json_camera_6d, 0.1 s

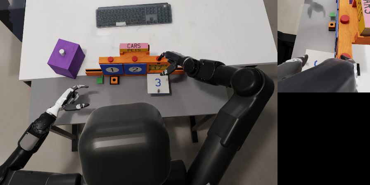R 95 -113 1043, -66 37 65, -11 -91 41, 67, tips -22 76 170, -24 156 176, -27 102 120, -46 104 116, -64 103 111. L -223 16 1028, 99 -5 15, -9 -95 30, 69, tips -7 76 167, -7 159 176, 7 100 122, 26 105 118, 44 108 116. Camera 1146, -2 -31 -95
{"right": {"position": [0.095, -0.113, 1.043], "rotation": [-0.739, -0.196, -0.645, -0.114, -0.907, 0.406], "gripper": 0.067, "thumb": [-0.022, 0.076, 0.170], "index": [-0.024, 0.156, 0.176], "middle": [-0.027, 0.102, 0.120], "ring": [-0.046, 0.104, 0.116], "little": [-0.064, 0.103, 0.111]}, "left": {"position": [-0.223, 0.016, 1.028], "rotation": [-0.128, 0.315, 0.941, -0.093, -0.948, 0.305], "gripper": 0.069, "thumb": [-0.007, 0.076, 0.167], "index": [-0.007, 0.159, 0.176], "middle": [0.007, 0.100, 0.122], "ring": [0.026, 0.105, 0.118], "little": [0.044, 0.108, 0.116]}}

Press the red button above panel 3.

{"right": {"position": [0.087, -0.119, 1.019], "rotation": [-0.742, -0.194, -0.642, -0.120, -0.903, 0.412], "gripper": 0.073, "thumb": [-0.022, 0.077, 0.170], "index": [-0.024, 0.156, 0.176], "middle": [-0.027, 0.102, 0.120], "ring": [-0.046, 0.104, 0.116], "little": [-0.064, 0.103, 0.111]}, "left": {"position": [-0.223, 0.016, 1.028], "rotation": [-0.129, 0.314, 0.941, -0.094, -0.948, 0.303], "gripper": 0.075, "thumb": [-0.007, 0.077, 0.167], "index": [-0.007, 0.158, 0.176], "middle": [0.007, 0.100, 0.122], "ring": [0.026, 0.105, 0.118], "little": [0.044, 0.108, 0.116]}}
